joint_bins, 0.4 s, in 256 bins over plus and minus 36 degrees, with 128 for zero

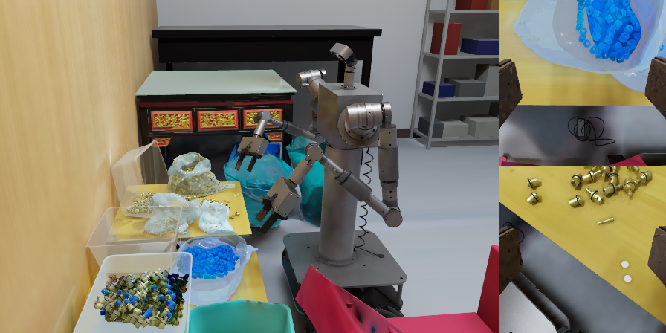R joints 88 -95 -80 -120 46 80 -19, 372 -235 157, 43 50 -75, 61 -78 -17, 78. L joints 93 112 -87 -137 8 95 -13, 372 454 210, 58 3 -81, 3 -100 -1, 78. Camera 552 1775 902, -10 -93 -34, -99 10 0

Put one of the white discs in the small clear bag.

171 128 114 168 91 176 135 255 128 128 128 128 128 128 128 255
